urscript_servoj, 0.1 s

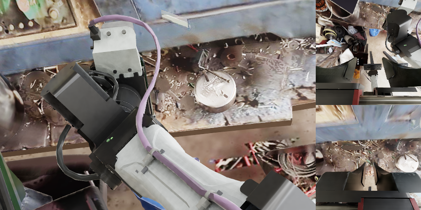R joints 32 114 73 -6 30 32, 450 49 52, 77 -11 -63, -18 -98 -6, 24. L joints 11 84 110 -86 6 10, 274 189 307, 50 -2 -87, -3 -100 0, 87. Camera 140 -43 714, 39 8 -92, -24 -95 -18
servoj([0.5611, 1.9883, 1.2748, -0.1017, 0.5238, 0.5570]) # right
rq_move(185) # right
servoj([0.1877, 1.4716, 1.9165, -1.5061, 0.1100, 0.1811]) # left
rq_move(0) # left

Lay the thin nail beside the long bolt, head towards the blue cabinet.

servoj([0.4831, 1.7374, 1.0291, 0.0584, 0.3519, 0.2816]) # right
rq_move(178) # right
